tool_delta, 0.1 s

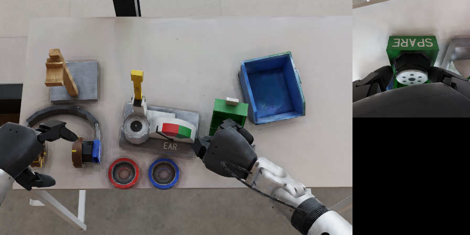R 98 985 300, 9 87 48, -98 -1 19, 48, tips -27 57 130, -29 115 127, -56 47 56. L -198 857 231, 58 81 1, 45 -33 83, 69, tips 15 37 126, 15 118 132, 44 34 51. Camera 1029, 0 94 34, 100 0 0

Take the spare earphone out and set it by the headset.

R500502499500499499475t501503500i501498500 L500500500500500500506t500501500
